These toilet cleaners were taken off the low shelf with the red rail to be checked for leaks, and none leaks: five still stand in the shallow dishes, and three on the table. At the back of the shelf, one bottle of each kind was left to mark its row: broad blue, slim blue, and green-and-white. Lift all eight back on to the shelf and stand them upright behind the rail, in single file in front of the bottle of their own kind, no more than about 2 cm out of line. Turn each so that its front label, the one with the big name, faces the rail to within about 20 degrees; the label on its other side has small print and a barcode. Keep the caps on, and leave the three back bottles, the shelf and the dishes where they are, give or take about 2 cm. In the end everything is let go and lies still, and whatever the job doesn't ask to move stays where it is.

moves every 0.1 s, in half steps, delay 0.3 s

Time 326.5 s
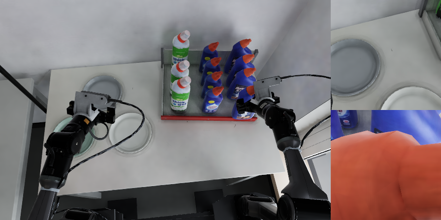C568 R576700343492580560598494520087 L445678330514562578598500482093

R499472538521514518490
R499472538521514518490
R497474538521514518490
R497492534519512516490
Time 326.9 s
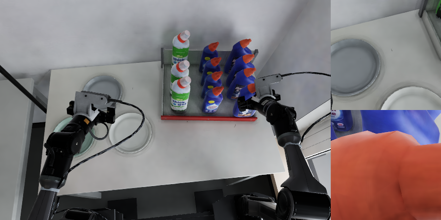C568 R578701345492579560598494521087 L445678330514562578598500482093

R498512528517510511490
R501516518511508509490
R499526510505506506490
R499524508505506506490
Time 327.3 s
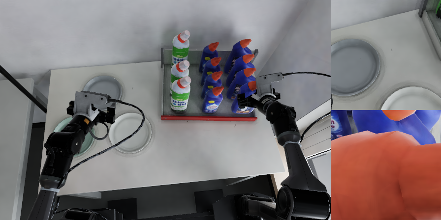C568 R577700348491577563598496518087 L445678330514562578598500482093

R499522508505506506490
R499518508505506506490
R500514506505506506490
R502512506505506506490
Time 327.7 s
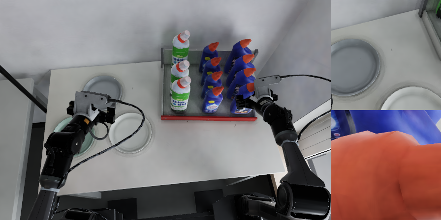C568 R577705349491576565598497518087 L445678330514562578598500482093

R502512506505508506490
R502514506505508506490
R502510504504508506490
R500510502504506506490
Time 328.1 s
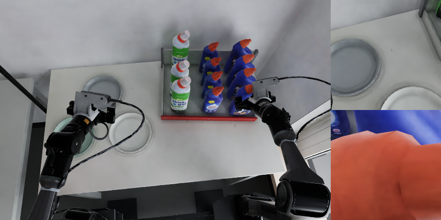C568 R577708349490576565598497518087 L445678330514562578598500482093

R500510500502506506490
R500510500502506506490
R500510500500506506490
R500510500500506506490
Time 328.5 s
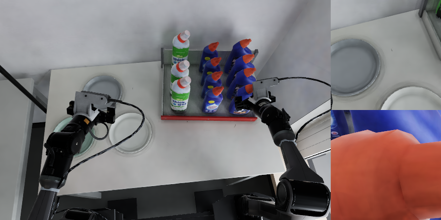C568 R577709350491574566598497517087 L445678330514562578598500482093

R500508500500506506490
R498508498
R498508498
R498508498
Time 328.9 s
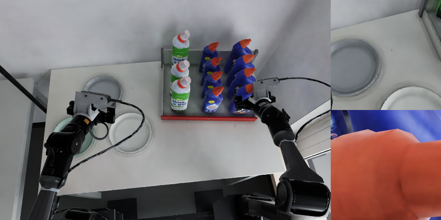C568 R577709350491574567599498516087 L445678330514562578598500482093

R496506496
R498506496
R498506496
R496506498
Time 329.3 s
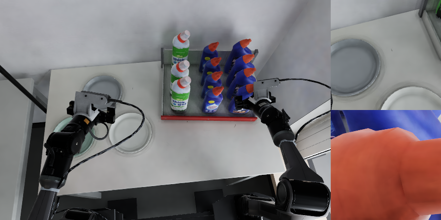C568 R578709350491573568599499514087 L445678330514562578598500482093

R496506498
R498506498
R498506496
R498506498
R498506498
R498504498
R498504498
R498504498
R498504498
R498504498
R498504498
R498504498
R498504498498498500514
R500504498498498500507
R498502498498498500506
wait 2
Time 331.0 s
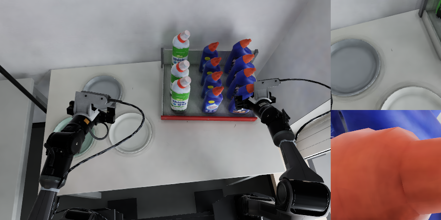C568 R578709350491573568599499514090 L445678330514562578598500482093

hold
R500490500
R498480500
R494464500502500500500
R492450501
R488436499506502498500
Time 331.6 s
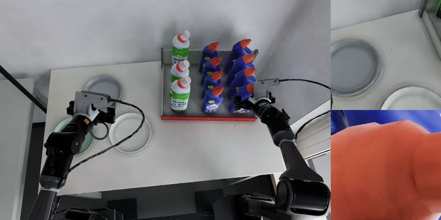C568 R577709350490574567599500514093 L445678330514562578598500482093

R484430497508500499500
R487436483506500498500
R490446473506500498500
R500462450
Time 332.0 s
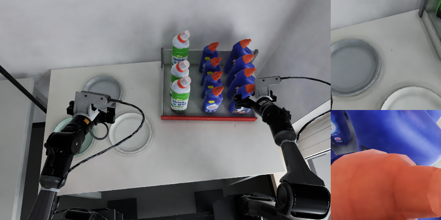C568 R576704349491575566599501514093 L445678330514562578598500482093

R509474433
R511488437502502498500
R513494433
R512498429500504500500
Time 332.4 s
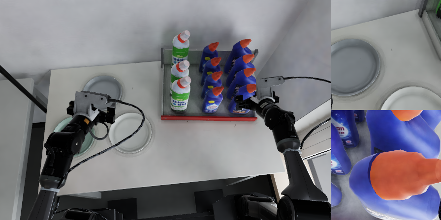C568 R574697344490574567599500514093 L445678330514562578598500482093

R512500421
R510502425500506500500
R507502434502506500500
R506502446502506502500
